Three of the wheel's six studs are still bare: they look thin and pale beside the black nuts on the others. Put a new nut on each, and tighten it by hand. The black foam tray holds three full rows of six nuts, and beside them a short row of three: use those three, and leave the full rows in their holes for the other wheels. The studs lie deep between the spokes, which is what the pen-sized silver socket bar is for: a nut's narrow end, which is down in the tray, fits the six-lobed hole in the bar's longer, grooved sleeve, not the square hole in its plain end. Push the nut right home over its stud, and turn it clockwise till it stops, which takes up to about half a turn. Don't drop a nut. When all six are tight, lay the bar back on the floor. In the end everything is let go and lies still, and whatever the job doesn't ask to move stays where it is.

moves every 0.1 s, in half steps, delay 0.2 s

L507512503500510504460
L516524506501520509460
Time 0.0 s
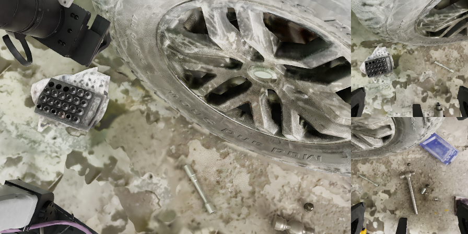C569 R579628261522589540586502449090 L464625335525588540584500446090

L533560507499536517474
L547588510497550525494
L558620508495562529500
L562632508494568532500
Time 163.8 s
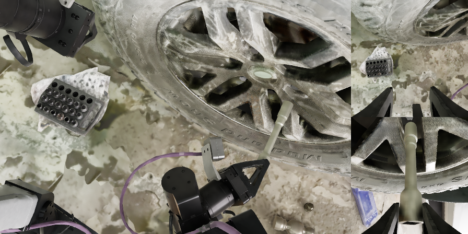C569 R543682295581515557523403492021 L465625335526588539583500445035

R500500507
R500498512502496503490
R504500521502494503490
R507500529504494507490
R511502536503494508490
R513500539505494508490
R510498538506494510490
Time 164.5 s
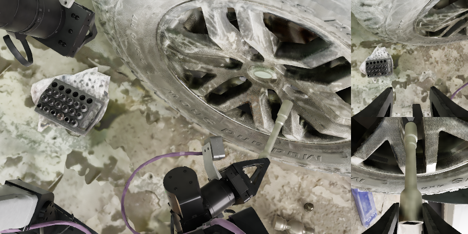C569 R544682296581515557523403494021 L465625335526588539583500445035

R506498534507494507490
R500496529507494507490
R496496524507494507490
R495494522507494507490
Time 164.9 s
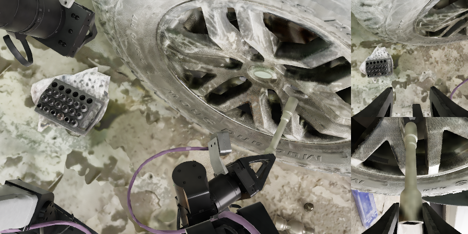C569 R546683298581516556524403494021 L465625335526588539583500445035

R495494522507494507490
R497494521507494507490
R497494518506496506490
R498494511505496504490
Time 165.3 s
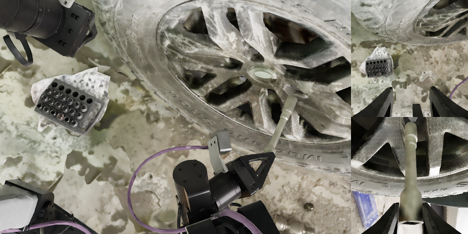C569 R546683300580517557525403494021 L465625335526588539583500445035

R497496507
R498496504
hold
hold
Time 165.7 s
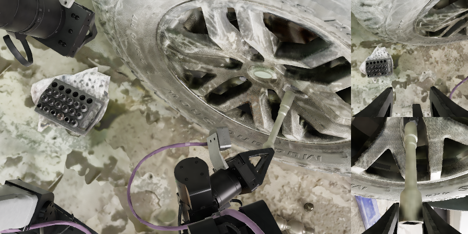C569 R546683301579517559527404493021 L465625335526588539583500445035

hold
R503498501502502499490
R503498501502504499490
R504500507
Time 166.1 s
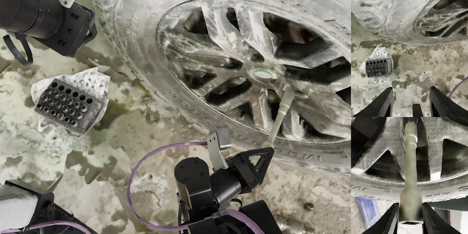C569 R546682302579517559527404492021 L465625335526588539583500445035

R505504511502506499490
R508506512500506500490
R509508511
R509506503
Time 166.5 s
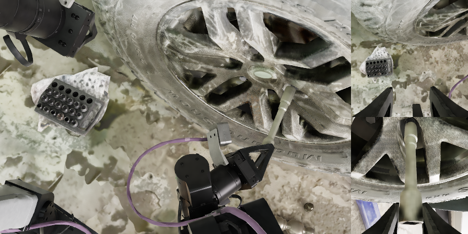C569 R546682304579516559528404490021 L465625335526588539583500445035

R510510501
R506510498
R504510500
R503510498
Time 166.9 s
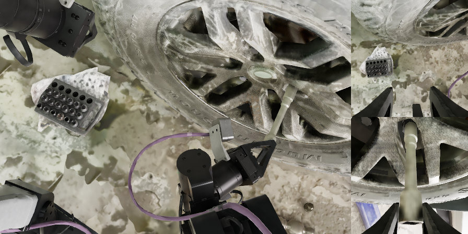C569 R547681305580516558528405488021 L465625335526588539583500445035

R503510498
R504510500
R504510500
R502508499
R500504500
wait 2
R498504501
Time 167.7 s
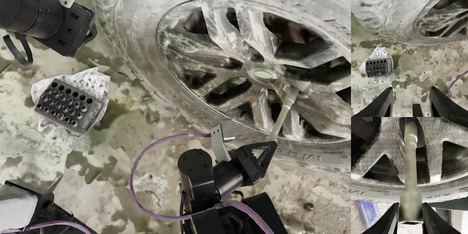C569 R548682305580516557527404489021 L465625335526588539583500445035

R499504503
R500504504500500500490
R500504507
R500504507
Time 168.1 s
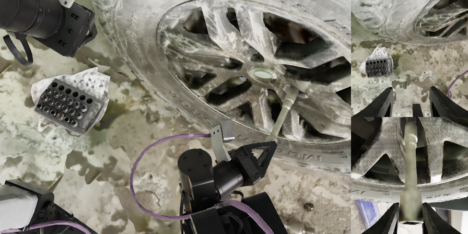C569 R548683305580517557527404490021 L465625335526588539583500445035

R500504504500502500490
hold
hold
R500504496
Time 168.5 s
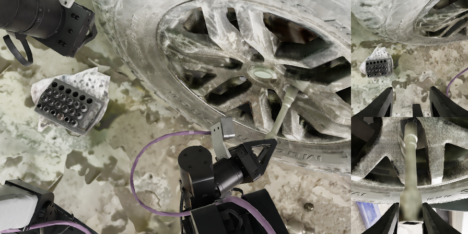C569 R548683306581516557527404489021 L465625335526588539583500445035

R500502496
R500502496
R500502496
R500502496
R501502494
R502502496
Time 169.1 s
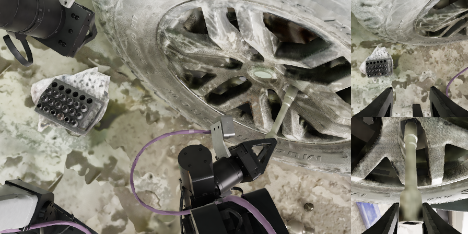C569 R548683306581516557528405489021 L465625335526588539583500445035

R502502496
R502502496
R502502496
R502502496
R502504499497498499490
R500506504497494499490
R502512511500492512490
R501520516506488525490
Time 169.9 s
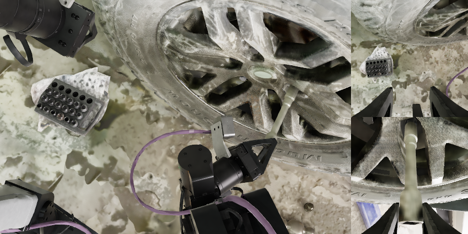C569 R548683306581516556528405488021 L465625335526588539583500445035

R501522521517488549490
R498522523526488566490
R492512524534490583490
R483506525545490595490
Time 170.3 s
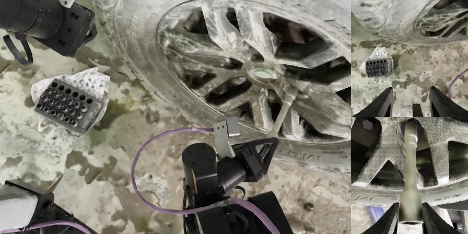C569 R549684307578521559539410481021 L465625335526588539583500445035

R480498527550490603490
R476490532556490609490
R476484532561490613490
R473478536565490615490
